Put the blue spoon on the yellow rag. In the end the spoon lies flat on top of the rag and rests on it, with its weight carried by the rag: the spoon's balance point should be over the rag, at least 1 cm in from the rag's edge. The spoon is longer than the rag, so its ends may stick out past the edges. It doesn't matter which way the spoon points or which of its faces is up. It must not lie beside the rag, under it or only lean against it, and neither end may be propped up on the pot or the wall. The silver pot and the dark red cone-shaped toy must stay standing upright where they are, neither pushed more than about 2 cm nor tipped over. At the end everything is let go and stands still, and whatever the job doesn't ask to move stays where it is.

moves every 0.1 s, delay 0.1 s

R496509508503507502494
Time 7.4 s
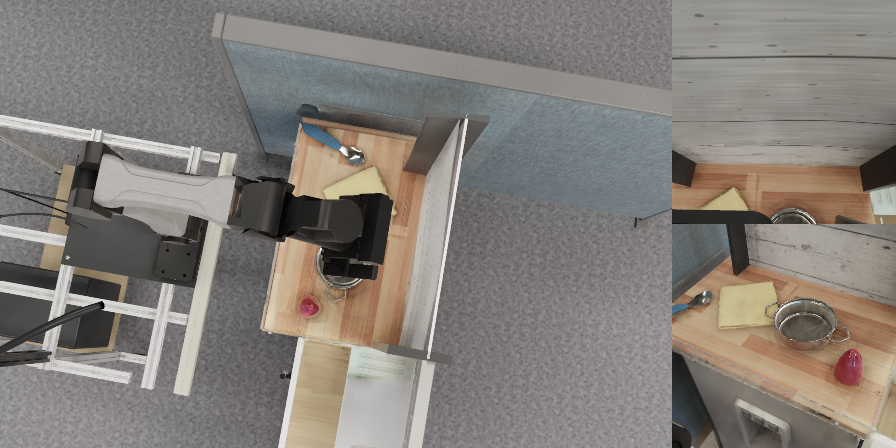C582 R512812282576564486482500402074

R491517516506513503494
R484532532510518506489
R477547544512521509493
R475555551513521511485
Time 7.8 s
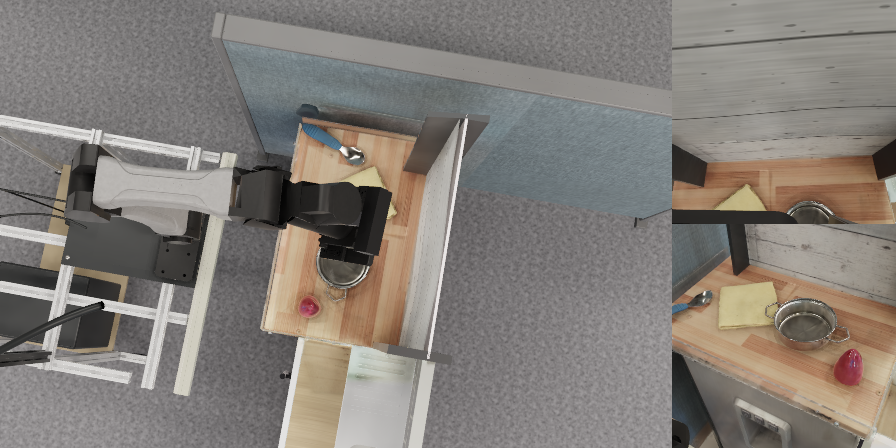C582 R510816289574566484475505403058

R474557553514521512500
R474556553514521512484
R474557553514521513500
R473560553513519514490
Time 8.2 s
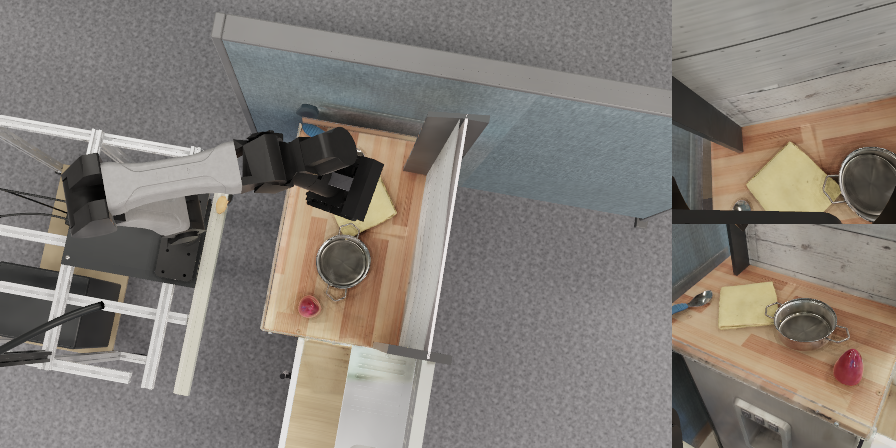C582 R504830309566574486464515408040

R472562553512518515500
R474555548510516514500
R479548543509515512500
R483537528504509509500
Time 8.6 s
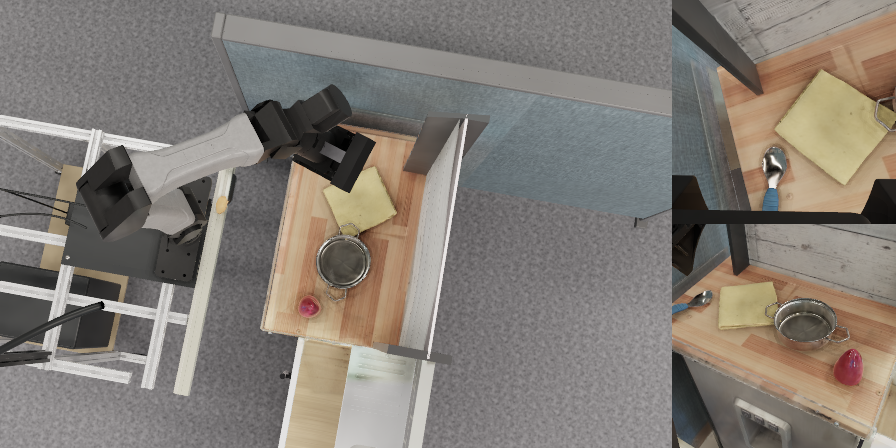C582 R497845326554583489453519414036

R484531516499503508500
R488522505497501506500
R491516499497501504500
R493513496498501503500
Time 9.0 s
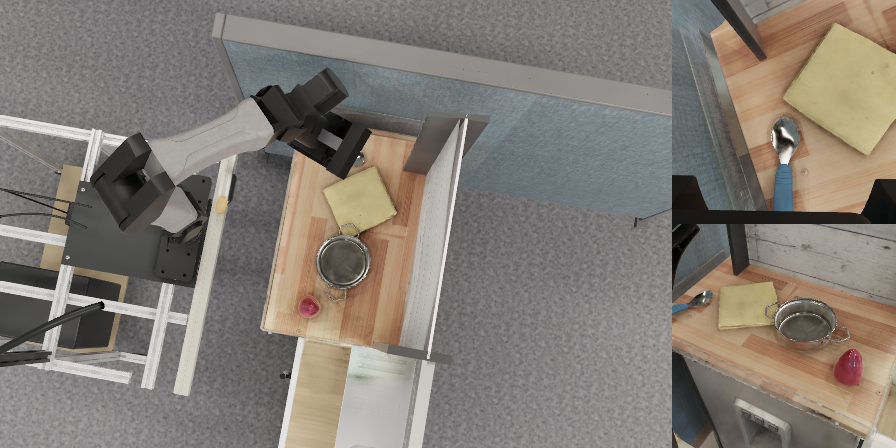C582 R493853335548587490449518416036

R494512495498501503500
R493512495497501503500
R494511495497501503500
R494510496497501503500
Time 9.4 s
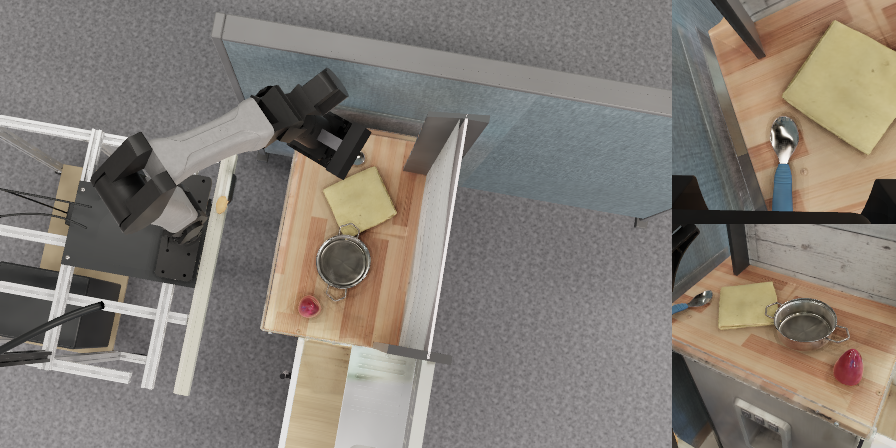C582 R492854335547587490448518416036

R496507497498501502500
R497504498
R498502498
hold
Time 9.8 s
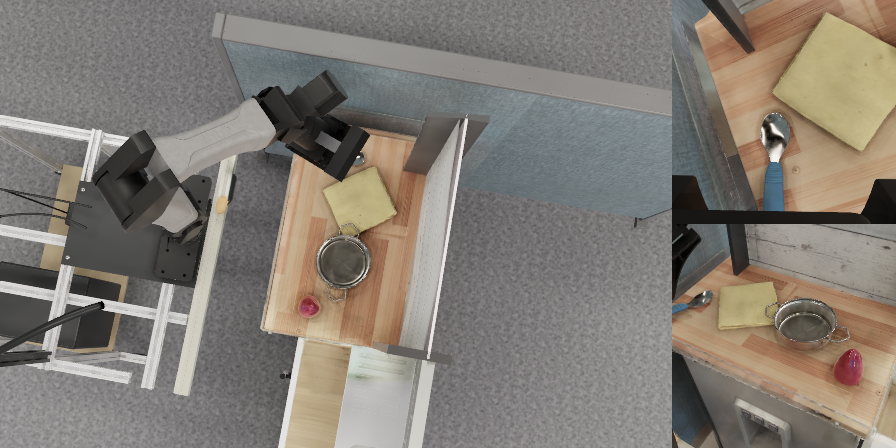C582 R491856334546588488447516416036

hold
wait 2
R514507505501499498500
R529513509503499496500
R532522508503500496500
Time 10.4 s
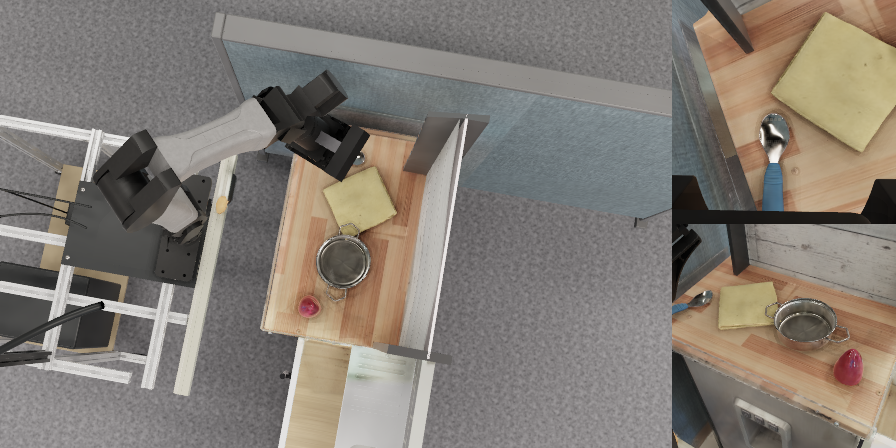C582 R492857334545588487447515416036

R530524506503500496500
R521519503503500497500
R513517502502499498500
R508513502
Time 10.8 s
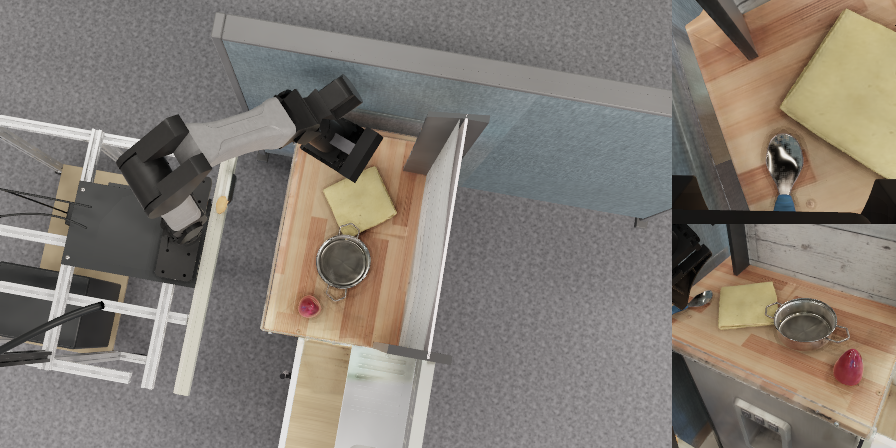C582 R498866335546588487446515417036

R507510501
R504508500501499500500
R502506499500499501500
R502504499
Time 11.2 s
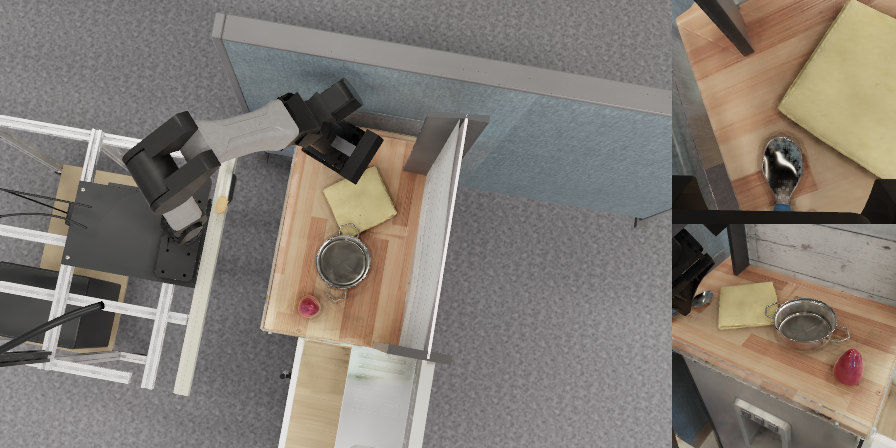C582 R498869335546588487446515417036

R502502499
R503501499
R503501499
R503501499
R503501499
R502500500
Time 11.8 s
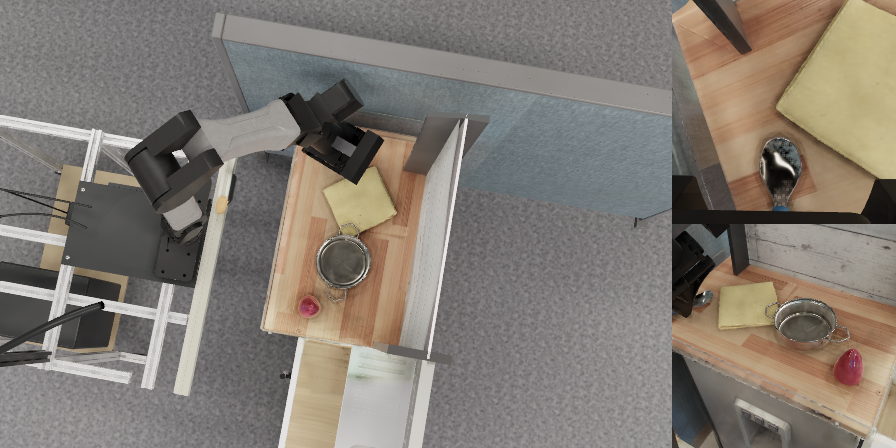C582 R498870335545588486446515417036

R502500501
hold
hold
hold
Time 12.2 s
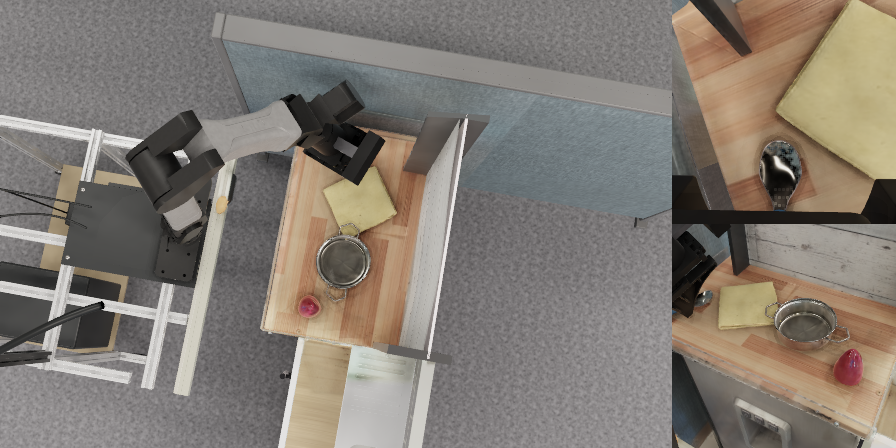C582 R499870334545588487447514416036

hold
R500499501501500500463
R500500501501500500463
R501499501501501500476
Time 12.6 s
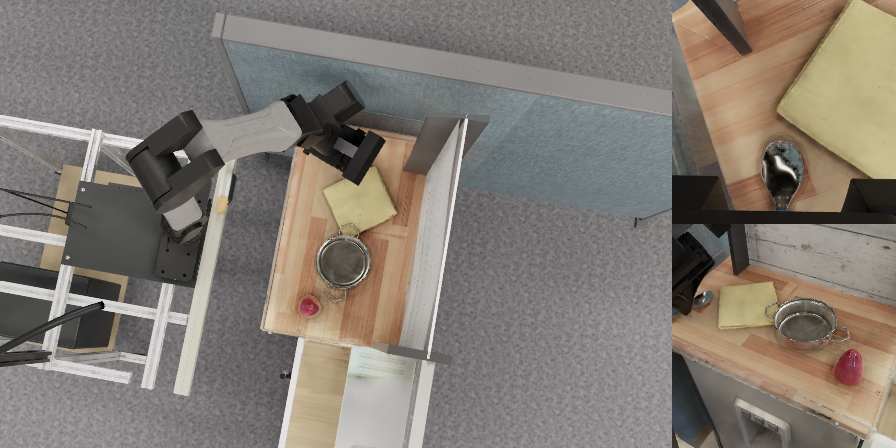C582 R499870334545588487447514416024

R500499500500501500485
R500499500500501500485
R500500500500501500485
R502488499
R504476499501501499490
R509464481500493500490
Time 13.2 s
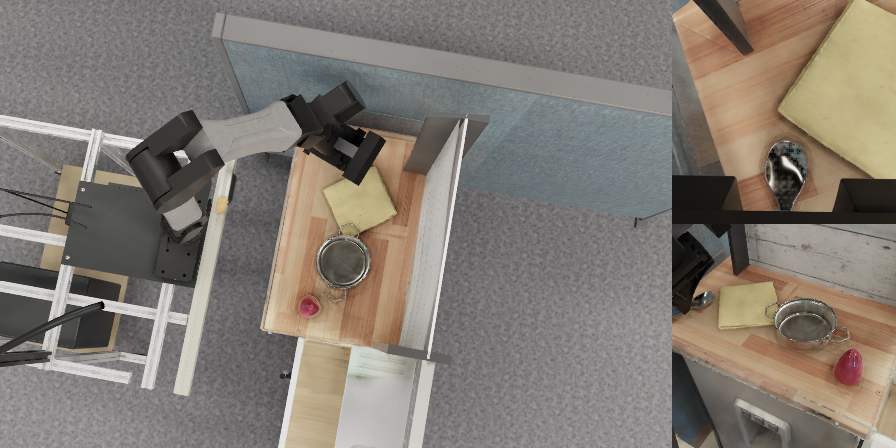C582 R499870335545588488447515416016

R513455463500486500490
R522460446499478499490
R526471442499472497490
R524493450498476497490
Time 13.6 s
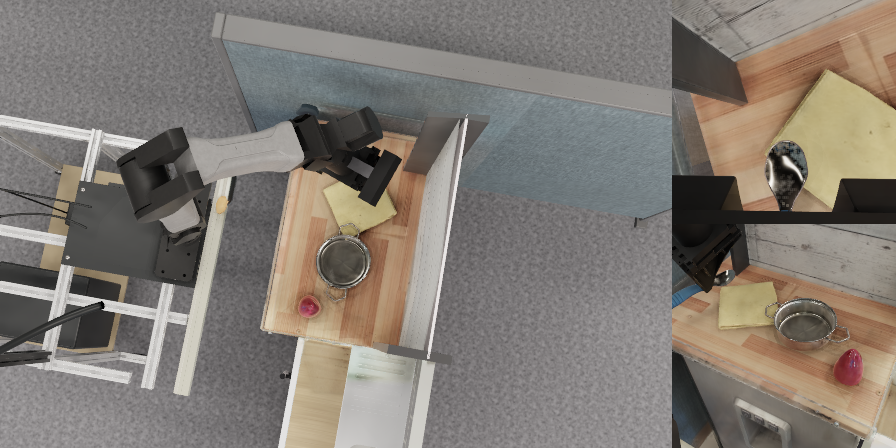C582 R505860325546588491450517415016

R522507458499482496490
R518516477499490496490
R512523490500497497490
R500522499500498500490
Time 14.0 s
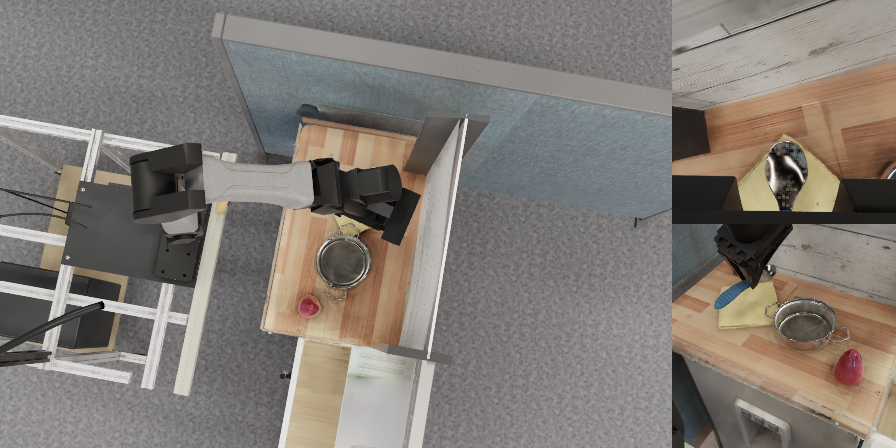C582 R513861307549587496461517410016

R492518501499499503490
R494509502
R497504501
R498503501
